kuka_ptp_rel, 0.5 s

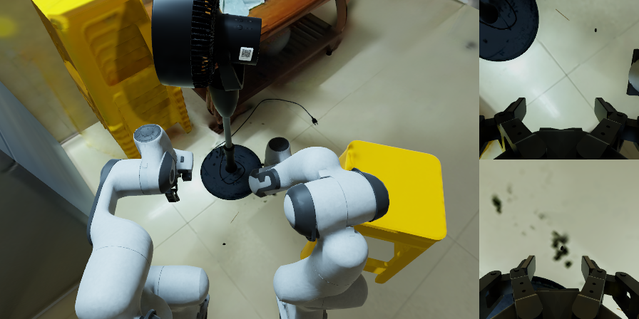R joints -4 9 14 -147 -6 156 71, 440 -133 75, 0 -1 -100, -98 18 0, 58. L joints 0 -41 1 -154 -1 113 44, 325 223 309, -1 -3 -100, -100 -4 1, 85. Camera -106 -16 1243, 50 2 -86, 0 -100 -2

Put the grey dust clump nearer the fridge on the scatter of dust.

R: PTP_REL {A1 1.17, A2 -0.85, A3 -1.07, A4 -0.19, A5 0.12, A6 -0.54, A7 0.01}
R: GRIP(84.7)
